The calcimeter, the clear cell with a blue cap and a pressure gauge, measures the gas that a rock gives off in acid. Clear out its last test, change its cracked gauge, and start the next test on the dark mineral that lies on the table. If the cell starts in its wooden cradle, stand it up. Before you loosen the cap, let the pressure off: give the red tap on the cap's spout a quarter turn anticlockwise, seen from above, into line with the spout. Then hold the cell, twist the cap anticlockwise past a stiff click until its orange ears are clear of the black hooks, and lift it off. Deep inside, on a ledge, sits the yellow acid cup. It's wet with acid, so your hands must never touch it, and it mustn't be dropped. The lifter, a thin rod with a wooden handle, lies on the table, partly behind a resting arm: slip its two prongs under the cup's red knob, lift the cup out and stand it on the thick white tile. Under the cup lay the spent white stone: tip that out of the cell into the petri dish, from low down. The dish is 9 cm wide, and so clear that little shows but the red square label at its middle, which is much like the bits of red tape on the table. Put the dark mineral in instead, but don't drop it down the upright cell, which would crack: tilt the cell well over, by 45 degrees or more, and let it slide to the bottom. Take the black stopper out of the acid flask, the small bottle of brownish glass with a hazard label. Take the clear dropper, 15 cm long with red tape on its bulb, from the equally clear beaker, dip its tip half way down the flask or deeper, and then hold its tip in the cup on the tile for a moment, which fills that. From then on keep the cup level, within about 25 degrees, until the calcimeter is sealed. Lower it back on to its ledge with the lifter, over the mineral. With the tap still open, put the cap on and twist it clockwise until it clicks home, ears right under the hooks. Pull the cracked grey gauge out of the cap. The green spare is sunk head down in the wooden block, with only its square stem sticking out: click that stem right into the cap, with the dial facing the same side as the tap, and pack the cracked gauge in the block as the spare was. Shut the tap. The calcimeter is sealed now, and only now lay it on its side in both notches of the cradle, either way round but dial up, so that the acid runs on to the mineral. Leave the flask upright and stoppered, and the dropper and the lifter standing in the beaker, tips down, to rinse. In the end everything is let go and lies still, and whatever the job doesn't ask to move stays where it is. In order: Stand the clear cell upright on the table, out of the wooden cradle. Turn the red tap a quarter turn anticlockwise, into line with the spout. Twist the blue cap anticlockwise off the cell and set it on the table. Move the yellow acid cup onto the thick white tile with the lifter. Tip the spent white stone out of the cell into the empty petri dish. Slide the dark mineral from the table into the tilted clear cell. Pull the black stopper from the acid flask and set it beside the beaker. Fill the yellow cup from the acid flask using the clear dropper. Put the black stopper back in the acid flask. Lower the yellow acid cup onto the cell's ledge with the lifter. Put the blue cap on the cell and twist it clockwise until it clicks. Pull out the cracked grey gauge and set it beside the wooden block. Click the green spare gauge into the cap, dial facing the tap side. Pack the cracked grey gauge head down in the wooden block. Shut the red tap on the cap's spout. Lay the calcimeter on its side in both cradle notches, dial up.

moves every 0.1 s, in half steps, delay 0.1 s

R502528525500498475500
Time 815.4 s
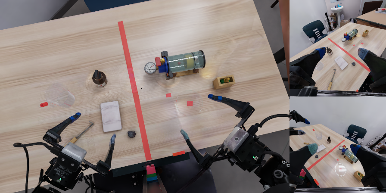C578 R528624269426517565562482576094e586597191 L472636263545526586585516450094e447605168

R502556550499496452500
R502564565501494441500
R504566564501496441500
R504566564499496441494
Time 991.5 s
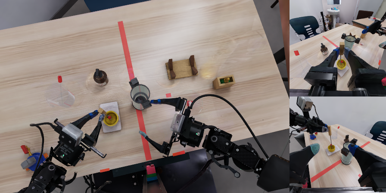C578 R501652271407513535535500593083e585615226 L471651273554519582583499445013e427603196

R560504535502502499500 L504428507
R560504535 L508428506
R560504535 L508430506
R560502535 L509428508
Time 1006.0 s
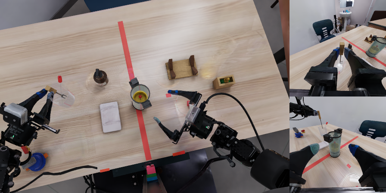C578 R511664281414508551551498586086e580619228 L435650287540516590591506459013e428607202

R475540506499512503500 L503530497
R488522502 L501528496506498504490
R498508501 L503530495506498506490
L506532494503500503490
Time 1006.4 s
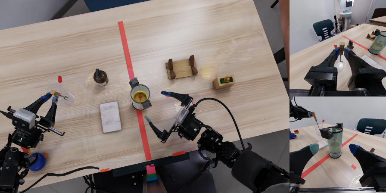C578 R506670282418506556557500582087e572624228 L436658286539514591591512459013e431611205

L503522497503500503490
L500512500
L502510499503498501490
L504510499505500503490
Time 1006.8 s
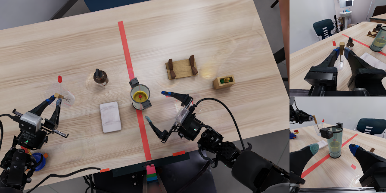C578 R506670282418507556557500582087e572624228 L437660285539513591590514460013e433614207

L507516496
L505516496503500503490
L503514497504498505490
L504510499
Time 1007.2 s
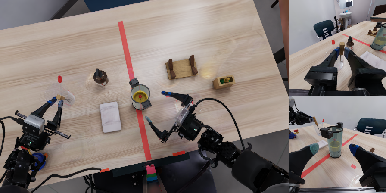C578 R506670282418507556556500583087e572624228 L437663285538512592590517460013e435615208

L502504499
hold
hold
hold
L502500499502502499519
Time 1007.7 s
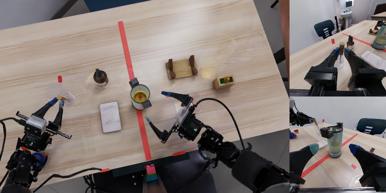C578 R506670282418507556556500583087e572624228 L438664285538512592590518461013e435616208

L500500500502500499519
L500500500499500498515
L500500500
hold
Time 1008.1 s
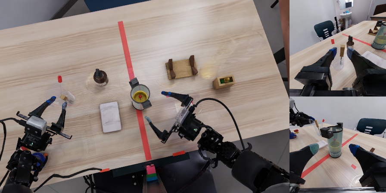C578 R506670282418507556556500583087e572624228 L438664284538511592590518460030e435616208

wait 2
L490486476496496499500
L479472450494494500500
L473492425478480499507
L477520417465466495507
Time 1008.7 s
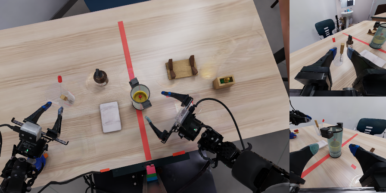C578 R506670282418507556556500583087e572624228 L433661277530517594593514468032e431610199

L486532408459464490511
L484526406459464490508
L475510405458464489510
L473498399458466487507
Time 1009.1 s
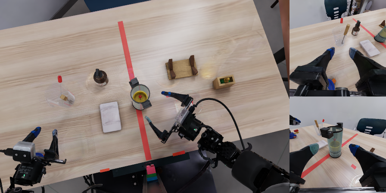C578 R506670282418507556556500583087e572624228 L428667260508540591599503490043e427598189

L468482399460468486509
L468474399461472484506
L474490416464478487509
L492502452474484492507
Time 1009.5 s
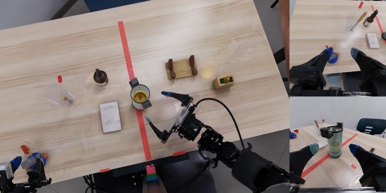C578 R506670282418507556556500583087e572624228 L419663241492563577599494515054e421578194

L491506454474492492500
L491498478484496495500
L491498480486496496500
L495496491495496497500
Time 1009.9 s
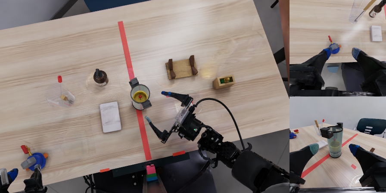C578 R506670282418507556556500583087e572624228 L418664234492574567598493519059e420573196

hold
hold
hold
hold
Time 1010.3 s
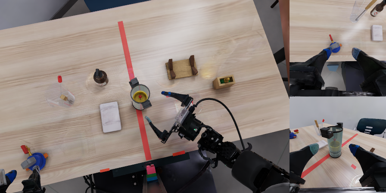C578 R506670282418507556556500583087e572624228 L418664234493574567598492520059e420572195

hold
hold
hold
hold
L502500499
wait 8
L499500498
hold
hold
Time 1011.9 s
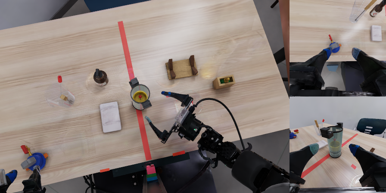C578 R506670282418507556556500583087e572624228 L418664234493574567598492520059e420572195

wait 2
L510504484506496504509
L522506470514492504509
L532514464516496503506
L520514479509498501500
